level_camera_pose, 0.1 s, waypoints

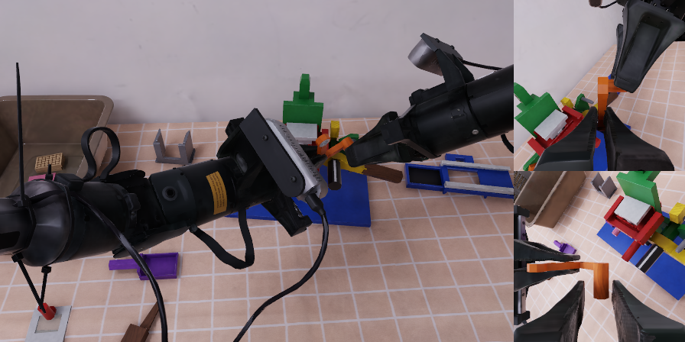R 115 349 352, -71 67 22, 65 51 56, 23. L 56 354 349, 79 28 55, 48 28 -83, 6. Camera 543, -2 73 68, 100 3 0
R529587338429567522565551556023 L514588337579528555548528417006

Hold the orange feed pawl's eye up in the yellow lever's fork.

R528588338430567523566550556023 L514588337579528555548528417000
